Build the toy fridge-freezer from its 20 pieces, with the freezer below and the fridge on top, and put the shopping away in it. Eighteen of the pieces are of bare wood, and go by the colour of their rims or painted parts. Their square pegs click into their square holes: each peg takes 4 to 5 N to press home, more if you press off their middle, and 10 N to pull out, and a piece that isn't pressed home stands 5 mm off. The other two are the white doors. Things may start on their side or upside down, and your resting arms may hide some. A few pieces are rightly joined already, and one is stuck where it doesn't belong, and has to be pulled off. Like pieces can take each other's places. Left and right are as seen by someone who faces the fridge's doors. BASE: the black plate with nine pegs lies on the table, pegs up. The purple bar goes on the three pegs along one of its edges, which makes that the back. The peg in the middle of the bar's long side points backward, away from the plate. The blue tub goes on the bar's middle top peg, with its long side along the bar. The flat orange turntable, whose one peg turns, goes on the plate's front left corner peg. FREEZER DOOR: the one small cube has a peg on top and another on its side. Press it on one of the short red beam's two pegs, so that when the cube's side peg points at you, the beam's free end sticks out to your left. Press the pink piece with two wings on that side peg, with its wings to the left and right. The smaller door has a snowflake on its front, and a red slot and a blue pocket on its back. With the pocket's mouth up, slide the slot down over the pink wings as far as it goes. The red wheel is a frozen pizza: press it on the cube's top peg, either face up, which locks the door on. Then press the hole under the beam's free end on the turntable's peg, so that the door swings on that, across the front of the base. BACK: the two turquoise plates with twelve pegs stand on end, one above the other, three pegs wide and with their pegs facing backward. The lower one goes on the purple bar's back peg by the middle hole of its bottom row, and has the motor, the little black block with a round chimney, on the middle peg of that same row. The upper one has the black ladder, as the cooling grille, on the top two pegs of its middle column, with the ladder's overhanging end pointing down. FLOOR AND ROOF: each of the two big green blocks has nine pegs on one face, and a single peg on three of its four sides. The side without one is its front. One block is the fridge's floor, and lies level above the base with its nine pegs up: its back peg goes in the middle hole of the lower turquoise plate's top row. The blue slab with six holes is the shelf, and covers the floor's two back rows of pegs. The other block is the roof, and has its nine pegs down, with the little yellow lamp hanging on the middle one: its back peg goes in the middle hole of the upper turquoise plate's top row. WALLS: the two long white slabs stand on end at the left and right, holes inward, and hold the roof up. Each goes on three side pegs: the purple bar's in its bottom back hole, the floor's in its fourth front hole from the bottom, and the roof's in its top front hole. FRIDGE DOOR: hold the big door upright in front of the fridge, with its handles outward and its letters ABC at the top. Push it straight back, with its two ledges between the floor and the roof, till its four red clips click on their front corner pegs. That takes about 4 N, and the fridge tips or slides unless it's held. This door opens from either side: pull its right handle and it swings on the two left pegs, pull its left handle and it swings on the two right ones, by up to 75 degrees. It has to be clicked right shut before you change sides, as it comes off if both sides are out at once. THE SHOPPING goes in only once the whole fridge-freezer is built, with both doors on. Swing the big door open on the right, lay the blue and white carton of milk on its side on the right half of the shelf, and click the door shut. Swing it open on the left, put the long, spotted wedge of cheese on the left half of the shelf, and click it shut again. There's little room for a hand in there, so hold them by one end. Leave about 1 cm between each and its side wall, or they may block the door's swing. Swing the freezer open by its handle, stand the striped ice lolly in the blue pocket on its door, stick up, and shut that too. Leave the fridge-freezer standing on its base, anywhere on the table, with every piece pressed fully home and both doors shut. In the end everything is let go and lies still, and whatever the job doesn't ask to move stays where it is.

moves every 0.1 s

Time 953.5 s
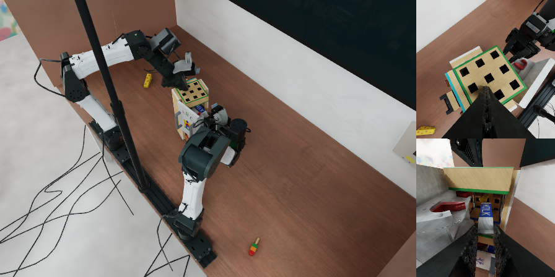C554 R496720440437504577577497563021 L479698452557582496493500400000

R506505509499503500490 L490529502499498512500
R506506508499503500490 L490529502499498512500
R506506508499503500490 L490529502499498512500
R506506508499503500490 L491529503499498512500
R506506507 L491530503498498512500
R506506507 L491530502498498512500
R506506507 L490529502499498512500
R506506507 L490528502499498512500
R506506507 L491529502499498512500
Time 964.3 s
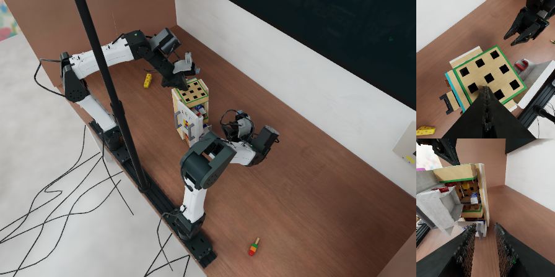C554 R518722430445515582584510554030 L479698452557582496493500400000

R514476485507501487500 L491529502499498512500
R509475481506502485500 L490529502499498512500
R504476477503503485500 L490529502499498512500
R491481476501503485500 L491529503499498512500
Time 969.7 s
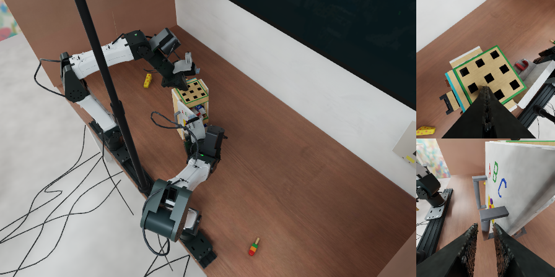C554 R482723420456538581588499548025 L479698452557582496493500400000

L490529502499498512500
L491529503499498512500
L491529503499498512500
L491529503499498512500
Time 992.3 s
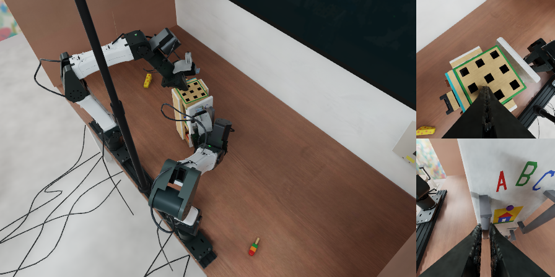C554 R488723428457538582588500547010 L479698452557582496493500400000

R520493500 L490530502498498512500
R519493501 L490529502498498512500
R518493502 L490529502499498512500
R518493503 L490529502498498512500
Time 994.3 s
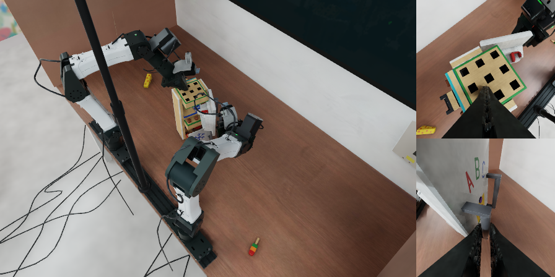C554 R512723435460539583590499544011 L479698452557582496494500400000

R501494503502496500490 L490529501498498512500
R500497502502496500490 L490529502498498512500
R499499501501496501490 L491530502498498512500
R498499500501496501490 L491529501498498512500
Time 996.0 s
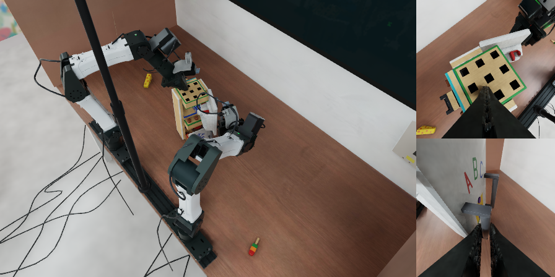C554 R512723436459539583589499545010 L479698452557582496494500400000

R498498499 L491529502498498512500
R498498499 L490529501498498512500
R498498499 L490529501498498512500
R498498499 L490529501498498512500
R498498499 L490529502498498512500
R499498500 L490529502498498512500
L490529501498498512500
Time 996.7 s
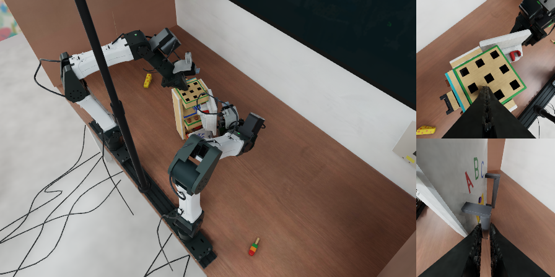C554 R512723435458539582589499546010 L479698452557582496494500400000

L490530501498498512500
L490529501498498512500
L491529502498498512500
L491529502498498512500
R499498500500499500514 L490529502498498512500
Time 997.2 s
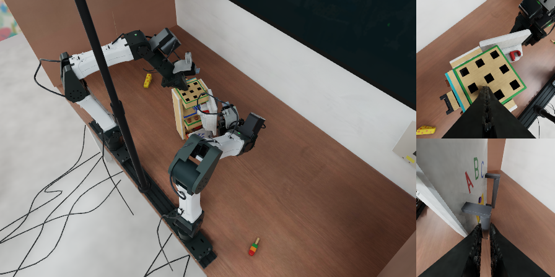C554 R512723435458538582589499546011 L479698452557582496494500400000

R499498500500499501512 L490529501498498512500
R500499500500500501510 L490529501498498512500
R500505498 L490529502498498512500
R501507498497502501500 L490529502498498512500
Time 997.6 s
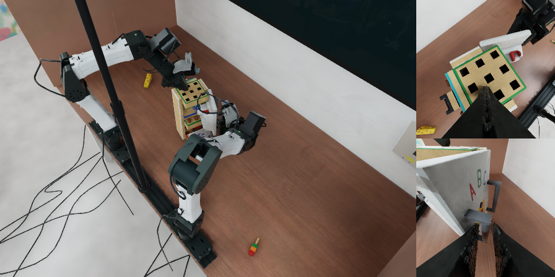C554 R511721436455536582587497549022 L479698452557582496494500400000

R502507498497503501500 L490529501498498512500
R502507498497503501500 L490530501498498512500
R502508498496503501500 L490530502498498512500
R502507498497503501500 L491529502498498512500
R502507498497503501500 L491529502498498512500
R502507498496503501500 L491529502498498512500
R502508498496503501500 L490529501498498512500
R502507498497503501500 L490529501498498512500
R502507498497503501500 L490529501498498512500
R502507498497503501500 L490529502498498512500
R502507498497503501500 L490529502498498512500
R502507498497503501500 L490529501498498512500
R502507498497503501500 L490529501498498512500
R502507498497503501500 L490529501498498512500
R502507498497503501500 L490529502498498512500
R502507498497503501500 L490529502498498512500
R502507498497503501500 L490529502498498512500
R501507498497502501500 L490529501498498512500
R501507498497502501500 L490529501498498512500
R501507498497502501500 L490529502498498512500
R501507498497502501500 L490529502498498512500
R501507498497502501500 L490529501498498512500
R503505495497502500500 L492516501499499509500
R504502492498502500500 L494503501499499506500
R505498490 L496491501500499503500
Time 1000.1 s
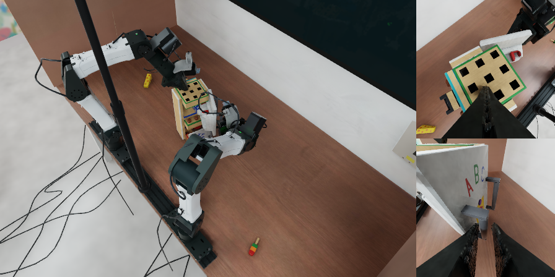C554 R513722435456538582588500547022 L478698452556583496494499400000

R504494489 L497480502501499499500
R504489486 L495472504502498497500
R506484484503499497500 L495466507502497495500
R506476485505498496500 L487475518502491496514
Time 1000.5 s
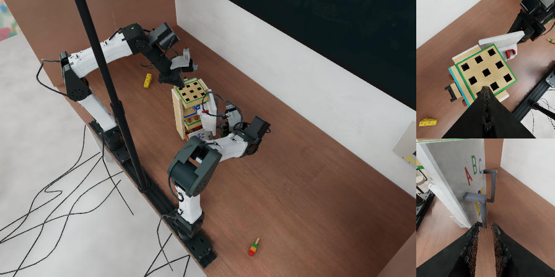C554 R515723430458541581589504545022 L475693452554584496495498400002

R505468488506497495500 L479486529502486497509
R504465493507497495500 L477492528502485497505
R502456497508497494500 L474497528502484497507
R500451499507497495500 L473503531502482498509
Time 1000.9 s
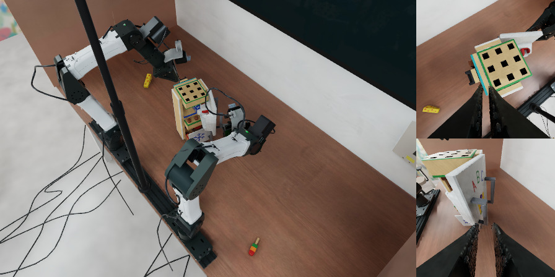C554 R516716427458541581589504545022 L469692461555583504511498401015

R499452501506497495500 L478505530502484498505
R500463501507498495500 L478508530502483498509
R499477500506498496500 L476509532502482498509
R498486499504498498500 L476508529502483499505
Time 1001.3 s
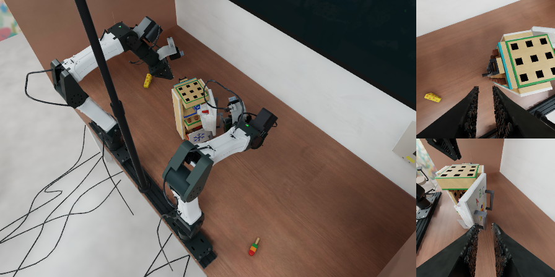C554 R517709427458540581589501546022 L462697471554583513529497404026

R498487500504498498500 L477509530502483500510
R498487500504498498500 L476512532502482500510
R498487500504499498500 L476512531502483500505
R499487500504499498500 L476514530502483501507
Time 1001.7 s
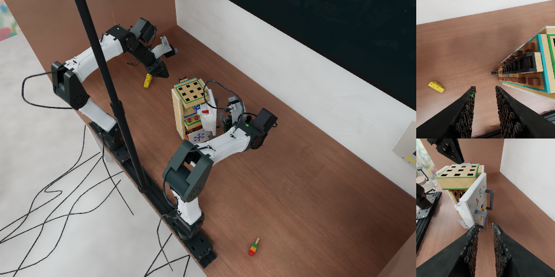C554 R516709427458540581589501546022 L456703480550584522545496411037

R498487500504498498500 L477515531502483501507
R498487500504498498500 L476518531502482501500
R499487500504498498500 L475520532501482502500
R499487500504499498500 L474522532500482502500
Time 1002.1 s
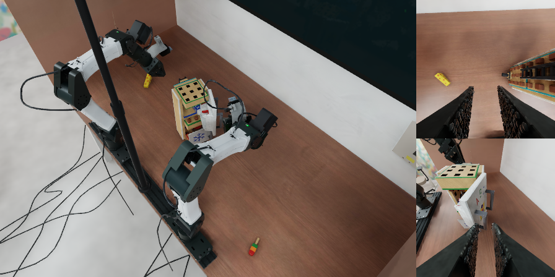C554 R516709427458540581589501546022 L449709490546584530559497420042

R499487500504499498500 L475522532500482502500
R498487500504499498500 L474524531500482502500
R498487500504498498500 L474525531500482502500
R498487500504498498500 L474525531500482502500
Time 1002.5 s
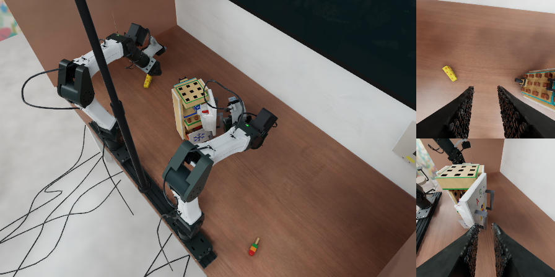C554 R516709427458540581589501546022 L443717500539584537572497431042

R499487500504499498500 L474527531500482503500
R499487500504499498500 L474528530500481503500
R498487500504499498500 L473528529499481503500
R498487500504498498500 L472528529499481503500
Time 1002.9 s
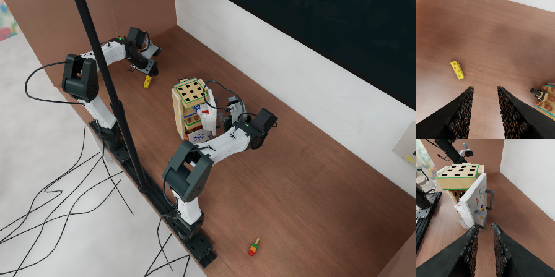C554 R516709427458540581589501546022 L437727509532585543583497444042

R499487500504499498500 L472528529499481502500
R499487500504499498500 L473529528500482502500
R499487500504499498500 L473530527499482503500
R499487500504498498500 L473531526499482503500
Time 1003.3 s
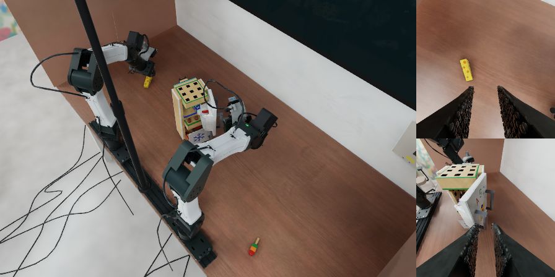C554 R516709427458540581589501546022 L430737518524585547591497459042

R499487500504498498500 L473531526499482503500
R499487500504499498500 L474530524499483503500
R498487500504499498500 L477528521500485502500
R498487500504499498500 L479524518500487502500
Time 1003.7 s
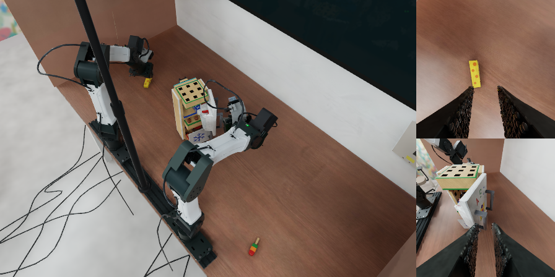C554 R516708427458540581589501546022 L425746526517586548596497472042

R498488500504499498500 L482520514500489502500
R498488500504499498500 L484516512500491503500
R499488500504499499500 L487513511500493502500
R498489500503499499500 L489510510501494502500
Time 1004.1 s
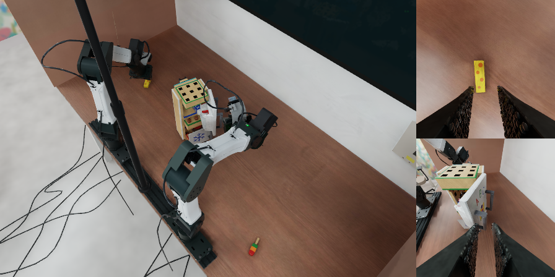C554 R517708427458540581589500546022 L423753529514587548597497477042

R498490500503499499500 L491508510502495502500
R499490500503499499500 L491506509502496502500
R499491500503499499500 L491507508501496502500
R499491500503499499500 L491507508501496502500
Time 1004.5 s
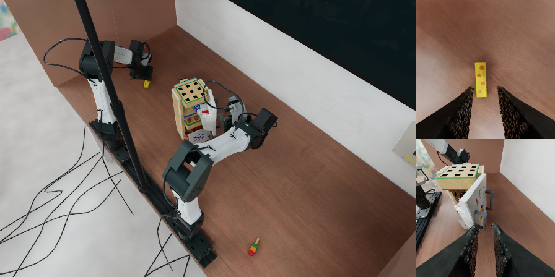C554 R517708427458540581589500546022 L423755530513586549598497479042

R499492501503499500500 L492506508501496502500
R499492501503499500500 L492503507501496502500
R499492500503499500500 L492500507501496502500
R499492500 L492498507502497502500
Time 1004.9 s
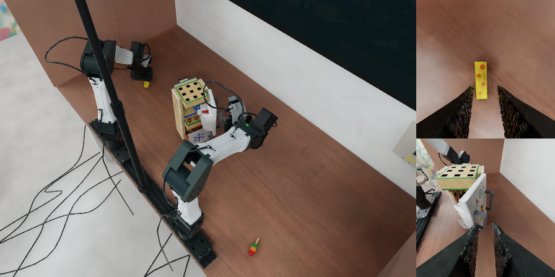C554 R517708427458540581589500546022 L423757530513587548598497479042

R499492500 L493496508503497502500
R499492500 L493496508502497502500
R499492500 L493497507502497502500
R499492500 L493497507502497502500
R499493500 L493497507502497502500
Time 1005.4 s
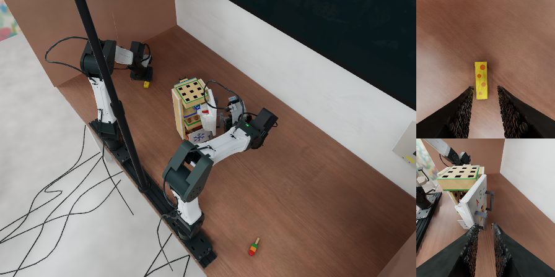C554 R516708427457539582589500546022 L423757531512587548598497479042

R499494500 L493497507502497502500
R499494500 L493497507502497502500
R500495500 L494496507502497501500
R500495500 L495495507502498501500
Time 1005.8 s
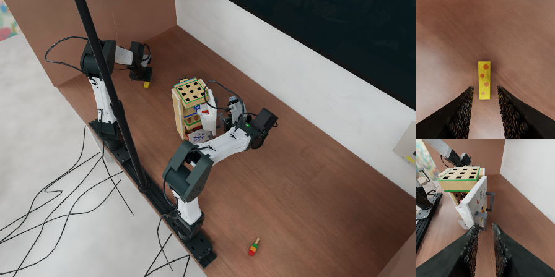C554 R516708427457538582588500547022 L421758531510587548598499481042

R500495500 L498495506
R500495500 L499495506
R500496500 L500496505
R500496500 L500496505
R500496500 L500496505
R500496500 L500496505
R500496500 L500496505
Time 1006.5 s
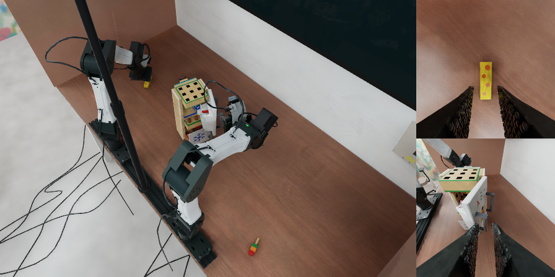C554 R516707427457538582588500547022 L421757531510587548598499482042

R500497501 L500496505
R500497501 L500497503
R500498501 L500498501
R500498500 L500499501
R500498500
R500498500
R500498500 L503504504
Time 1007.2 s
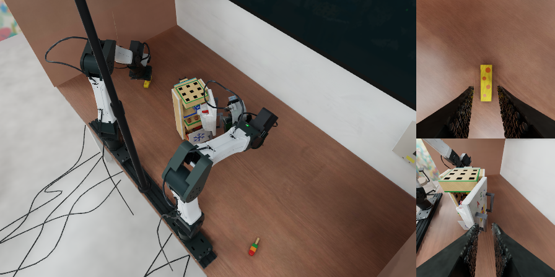C554 R516707427457538582589500546022 L421757532510586549598499482042

R500498500 L506509507
R500498500 L506509505
L505509503
L504507504
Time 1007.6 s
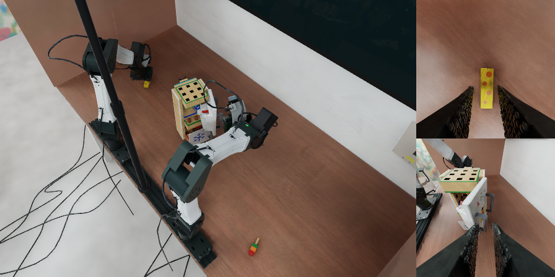C554 R516707427457538582589499546022 L421760535509586549599500483042

L504506503
L504506502
L504506503
L504506503
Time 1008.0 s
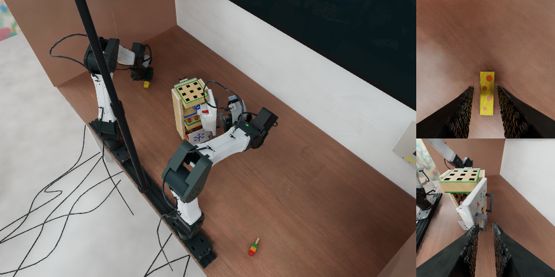C554 R516706427457538582589499546022 L421762536509586550599499483042

L504506503
L505506503
L505505502
L504504500
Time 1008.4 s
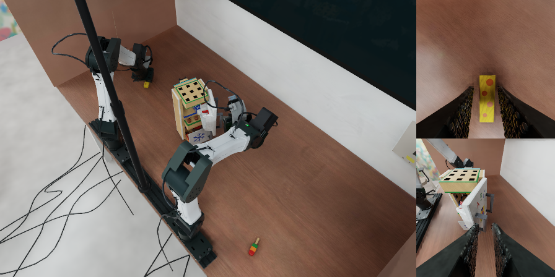C554 R516706427457538582589499546022 L421764537509586550599500483042

L504502499
L504502499
L503502499
L503502498
L504501498
L504501498
L504501498
L504501498
L503501498
L504501498
L504501498
L504501498
L504501498
L504501498
L503501498
L503501499
L503501499
L503501499
L503501499
L503501499
L503501499
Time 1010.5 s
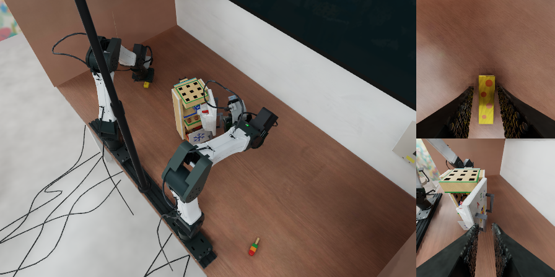C554 R516706427457538582589499546022 L422764537509586550599499483042

L502500499
hold
hold
hold
L499500500500501500460
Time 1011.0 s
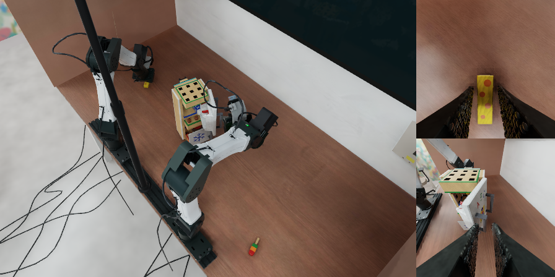C554 R516706427457538582589499546022 L422764537509586550598499483031

L498500500500501500460
L498500500500501500480
L498500500500500499480
L498500500500500500480
L498500500
L498500500
hold
L498500500
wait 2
R499493505505498496500 L501488500501501499490
R498486509510496492500 L503476500
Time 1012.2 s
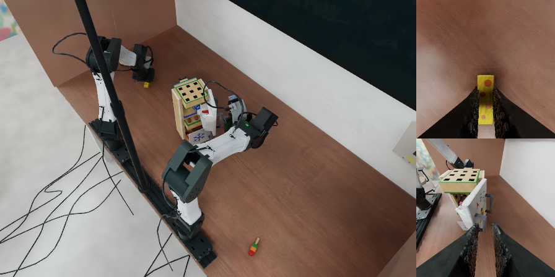C554 R517705428458537583588496547022 L422764537509587549598500483022

R498480513514495489506 L507463497503504500490
R496479513515495488506 L511450496506507500490
R495480512514495489507 L518446492510513500490
R494483511513495491500 L525450485510518500490
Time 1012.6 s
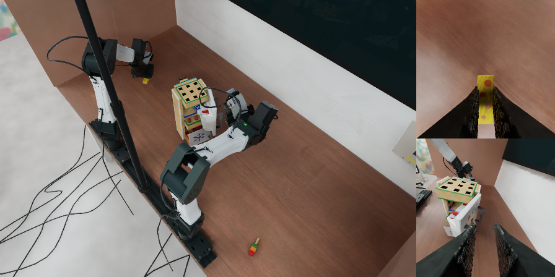C554 R519696432460527588584472546030 L424753535511585551597501477022

R494490509509496494500 L523465481507517501490
R495494510508496496500 L523474474505519502490
R496494512508496495500 L524475471505520502490
R496499510505497498500 L521477475504518502490
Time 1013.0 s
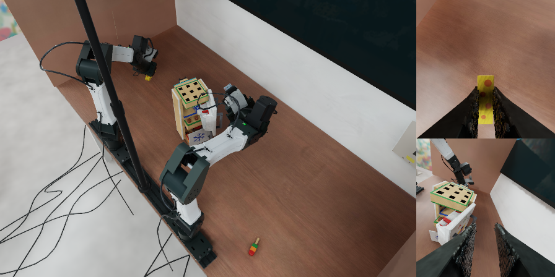C554 R519689435460518590578456544031 L431744529519582554592505461022

R497496513507497496506 L524471475506520501490
R499490516510496494506 L527469472507522502490
R499490518510496494500 L530467468508524502490
R500493519509496495500 L531465469509525502490
